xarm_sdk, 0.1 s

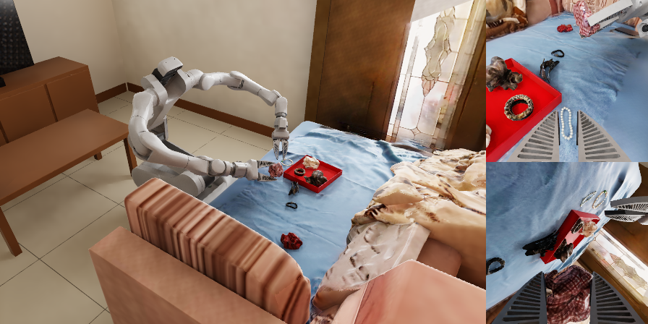R 609 60 151, 53 78 -32, -47 59 66, 73. L 530 285 88, 40 -67 -62, -84 -54 4, 29. Camera 1319 -1300 1257, -46 69 -56, 83 55 0
right.set_servo_cartesian([608.7, 60.0, 151.3, 116.3, 42.9, 164.5])
right.set_gripper_position(516)
left.set_servo_cartesian([529.7, 284.9, 88.1, 176.0, -51.3, -54.2])
left.set_gripper_position(204)

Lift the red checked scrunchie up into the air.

right.set_servo_cartesian([608.5, 60.0, 151.1, 116.3, 42.9, 164.5])
right.set_gripper_position(488)
left.set_servo_cartesian([526.0, 283.3, 91.6, 175.2, -51.3, -53.7])
left.set_gripper_position(216)
